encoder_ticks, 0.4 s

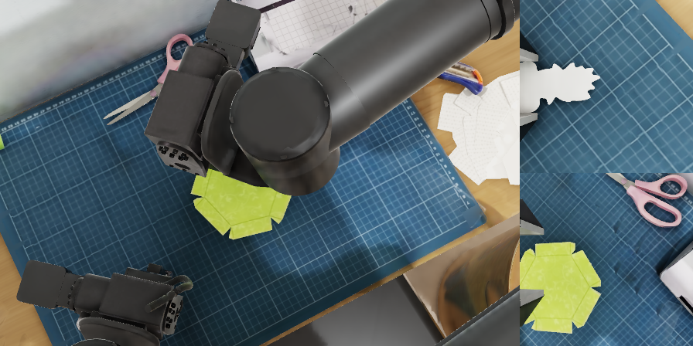R joints -73 -23 99 -115 -164 -53 -79, 350 -3 137, 0 0 -100, -75 -66 0, 55. L joints -50 52 -103 -128 141 -42 68, 242 154 20, -1 0 -100, 73 -68 -1, 50. Camera 172 37 836, 19 -11 -98, -51 -86 0
1221,1785,3170,742,187,1446,1150,55,1483,2644,875,596,3654,1570,2827,50

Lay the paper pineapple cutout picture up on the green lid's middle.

1221,1785,3170,742,187,1446,1150,56,1466,2661,879,554,3644,1556,2854,40
